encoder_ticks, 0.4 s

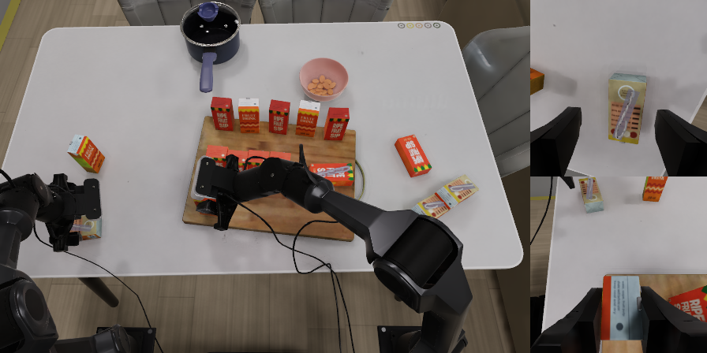R joints 44 113 -80 51 32 -77, 294 126 122, 11 70 -70, 99 -12 3, 29. L joints 25 88 -49 0 46 106, 264 411 83, 16 9 -98, -98 -14 -17, 72. Camera -9 -1 863, 43 0 -90, -1 -100 0
2554,3333,1142,2631,2416,1171,29,2329,3047,1486,2046,2569,3251,72

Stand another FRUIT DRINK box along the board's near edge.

2560,3361,1125,2631,2420,1174,23,2331,3131,1469,2046,2570,3254,72
